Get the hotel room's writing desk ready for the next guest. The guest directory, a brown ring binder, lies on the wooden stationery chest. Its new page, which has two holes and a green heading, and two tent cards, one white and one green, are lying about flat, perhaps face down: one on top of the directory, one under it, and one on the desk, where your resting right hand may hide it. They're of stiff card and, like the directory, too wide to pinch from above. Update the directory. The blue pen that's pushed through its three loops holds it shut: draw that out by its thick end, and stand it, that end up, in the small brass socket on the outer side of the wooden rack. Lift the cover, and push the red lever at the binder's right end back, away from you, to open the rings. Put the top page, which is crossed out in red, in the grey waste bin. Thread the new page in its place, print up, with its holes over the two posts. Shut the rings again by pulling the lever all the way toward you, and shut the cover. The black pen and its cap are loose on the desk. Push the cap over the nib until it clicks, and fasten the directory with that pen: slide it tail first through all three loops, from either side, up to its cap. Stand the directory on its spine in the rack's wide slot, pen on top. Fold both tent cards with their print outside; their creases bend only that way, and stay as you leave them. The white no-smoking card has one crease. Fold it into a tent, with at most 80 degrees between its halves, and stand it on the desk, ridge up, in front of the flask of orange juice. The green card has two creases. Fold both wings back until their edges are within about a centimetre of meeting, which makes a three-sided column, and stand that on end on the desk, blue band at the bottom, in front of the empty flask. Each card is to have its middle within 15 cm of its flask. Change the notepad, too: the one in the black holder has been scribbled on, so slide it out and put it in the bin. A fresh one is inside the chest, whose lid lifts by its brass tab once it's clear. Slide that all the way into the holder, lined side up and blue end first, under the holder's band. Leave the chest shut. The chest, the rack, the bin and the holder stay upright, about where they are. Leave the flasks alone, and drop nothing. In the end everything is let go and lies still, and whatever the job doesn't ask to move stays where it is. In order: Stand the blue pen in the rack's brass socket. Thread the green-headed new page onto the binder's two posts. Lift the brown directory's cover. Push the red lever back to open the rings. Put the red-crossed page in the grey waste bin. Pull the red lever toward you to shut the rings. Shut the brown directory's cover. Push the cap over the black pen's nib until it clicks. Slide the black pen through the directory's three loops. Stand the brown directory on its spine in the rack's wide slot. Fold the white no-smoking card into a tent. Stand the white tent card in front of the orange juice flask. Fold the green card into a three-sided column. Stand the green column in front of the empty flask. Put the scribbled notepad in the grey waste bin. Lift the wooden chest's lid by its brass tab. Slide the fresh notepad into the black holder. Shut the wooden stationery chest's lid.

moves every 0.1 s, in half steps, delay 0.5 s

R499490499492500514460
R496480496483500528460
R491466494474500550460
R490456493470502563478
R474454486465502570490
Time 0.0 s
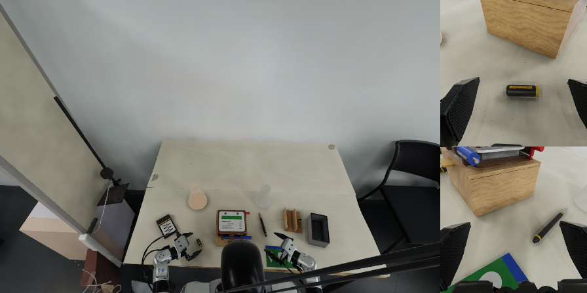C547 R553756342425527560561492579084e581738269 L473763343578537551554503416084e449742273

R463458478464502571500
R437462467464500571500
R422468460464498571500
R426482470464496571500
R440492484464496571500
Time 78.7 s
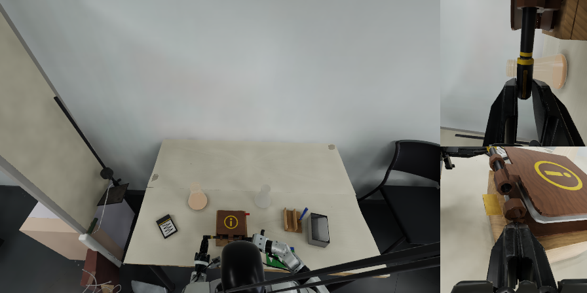C547 R522750342414535536530477593000e587734287 L484747343514490599501599510013e454741260

L518500498
L513500498
L508500497
L507498496
L506498497
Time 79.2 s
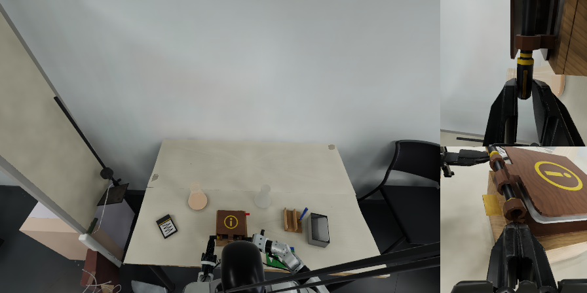C547 R522750342414535536530477593000e587734287 L491747343514490599500599510013e459745261

L506498497
L504498499
hold
hold
hold
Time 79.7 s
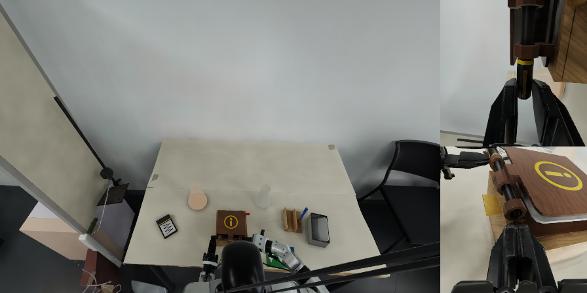C547 R522750342414535536530477593000e587734287 L492747343514490598500599510013e460745261

R516494496 L501498499500500500514
R530488490 L501498499500500500508
R548478488518504493500 L500500500500500500505
R554470491538506487500
R537472505565508477500 L497506486
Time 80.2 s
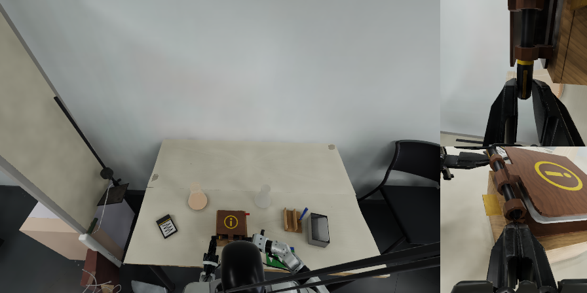C547 R522750342414535536530477593000e587734286 L493747343514490599501600510013e460745261

R519476521579508471500 L494506469
R506482525586502469500 L477504472
R506490523583496466500 L463496486
R506496520579486465500 L445488508
R506500520577480464500 L434480519
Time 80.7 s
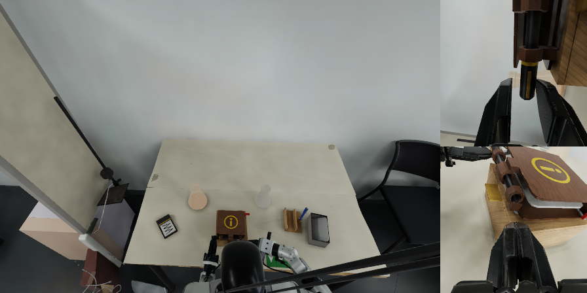C547 R530748339417535543530464588000e590730280 L493747343514489598501599511021e460745261

R503502520572466464500 L445476525
R504506518565458462500 L462474527
R506510514546462467500 L479482519
R509512508531472474500 L487490510
R509512503513486487500 L493498504
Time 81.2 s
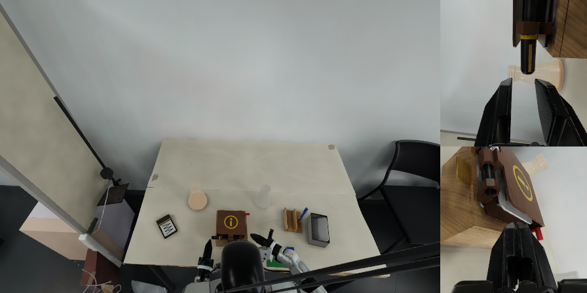C547 R532743345422520559515414549000e588732278 L486747340516490598500600510021e455740258

R507510501503494494500 L494498503
R507506501 L494500503
R506502503 L494498503
R507502504 L496500501
R507500504 L497500503
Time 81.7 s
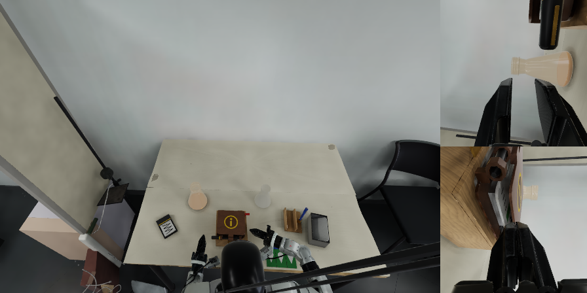C547 R531742349412516545487401509000e589732288 L481744343515490598501600510021e450737260

R506500503
hold
hold
hold
R479498513503504503521
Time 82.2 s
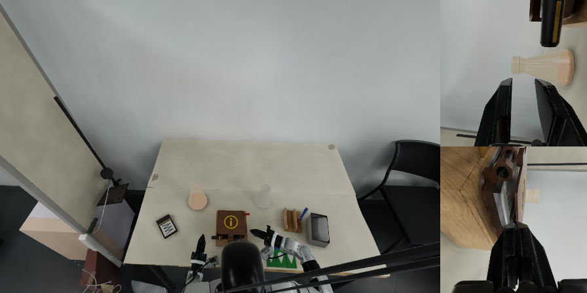C547 R531743348411517543485401508000e589731289 L480743343514490598501600510021e450737260

R456498522506506506521
R449498523506504506515
R459504516504500504500
R468504513503498503500
R470504513504500504500
R482504507
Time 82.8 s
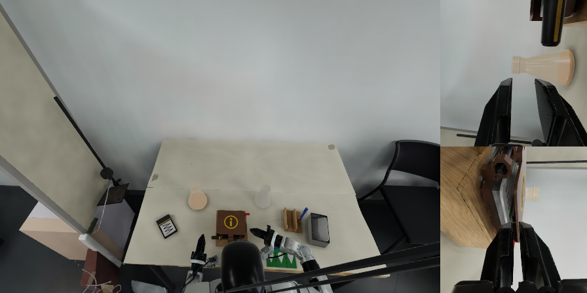C547 R530743350412515545487401508013e588732290 L480743343514490598501600510021e450737260

R490504502
R494504500
R496502499
R496502499
R496502499
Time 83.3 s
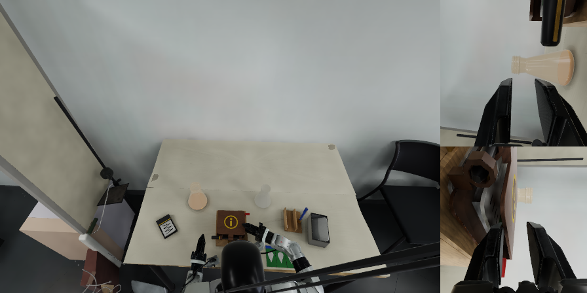C547 R522742354412509546493400505021e583737294 L480743343514490599501600510021e450737260

R496500499
hold
hold
hold
hold
hold
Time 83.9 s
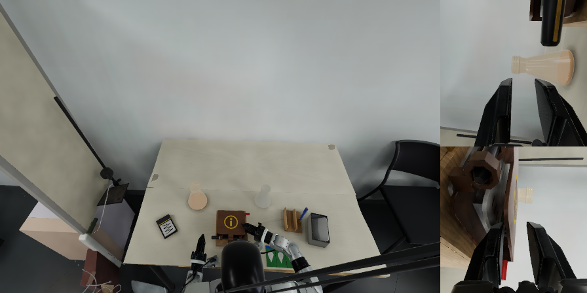C547 R522743354412509547492400504021e582738294 L480743343514490599501600510021e450737260

hold
R500502500503498508480
R500504500509498517480
R501502501507500515492
R503504500503500508500
R503490500
R503482500
R514456503496506504499
R525432503493510507499
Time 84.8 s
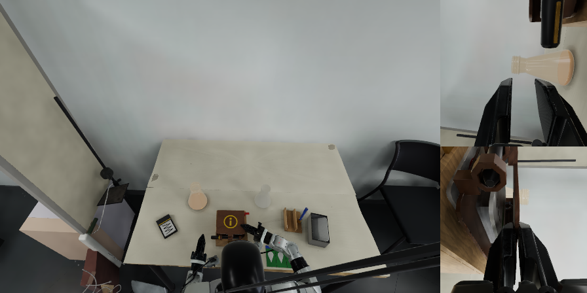C547 R521743354411503546497400501003e582738294 L480743343514490599501600510021e450737260

R567428503479528516499
R598432503469542526499
R620442506461550529499
R623438508462552530499
R622442513458550532499
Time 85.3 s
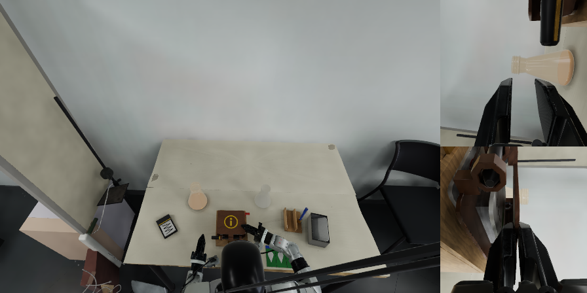C547 R522742354412505547496400503003e583738292 L480743343514490599501600510021e450737260

R622452516454548533499
R612466523448542542499
R604478526444538546499
R591490527452548549499
R588500527460560547499
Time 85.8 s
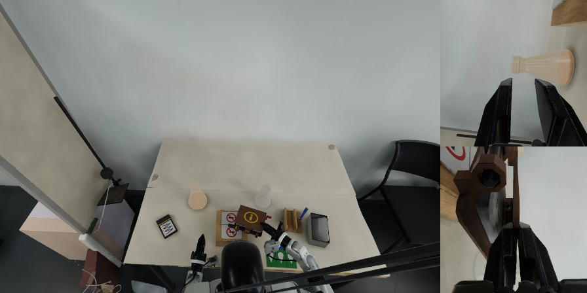C547 R545735353430515570513406532003e590730279 L480743343514490599501600510021e450737260

R571502522472570543499
R560498522483576537499
R553500518488580530499
R553504515488582527499
R552504512488582524499
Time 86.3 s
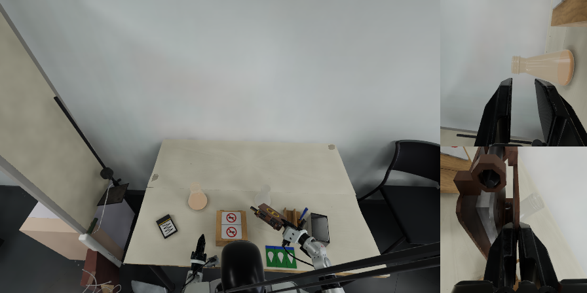C547 R567734357450530581551435556003e593722275 L480743343514490599501600510021e450737260

R551510508486582526499
R540532502485564519499
R530552498486544511499
R523538497492524503499
R518510501500514500499
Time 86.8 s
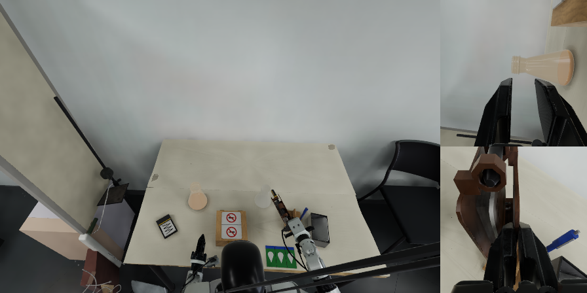C547 R578735361492535593590462522003e592726276 L480743343514490599501600510021e450737260

R516492504504506496499
R513492504504506496499
R513492504504504496499
R514492503504506496499
R513492501504504499499
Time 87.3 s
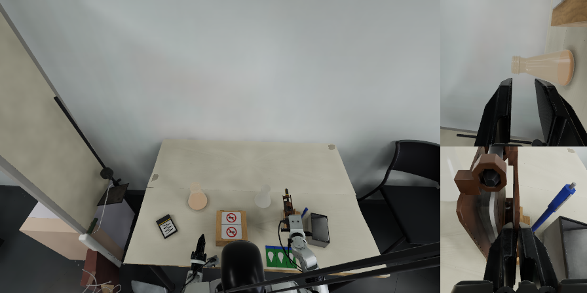C547 R583743362519545587596474492003e586735285 L480743343514490599501600510021e450737260

R507492501
R503492503
R501492504
R500496503
R499496501
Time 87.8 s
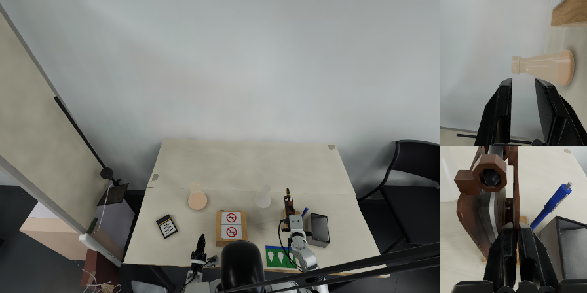C547 R584743362521544587596473491003e586735286 L480743343514490599501600510021e450737260

hold
hold
hold
hold
hold
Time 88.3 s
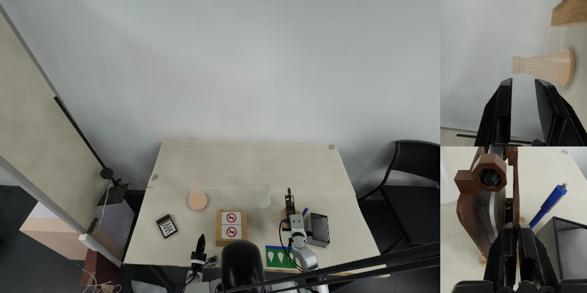C547 R585742362522543587596473489003e586735285 L480743343514490599501600510021e450737260

R499512501500500497499
R499524501
R493530501
R487530502
R499528501503500514499
R513530498503500528499
R523536497503498540499
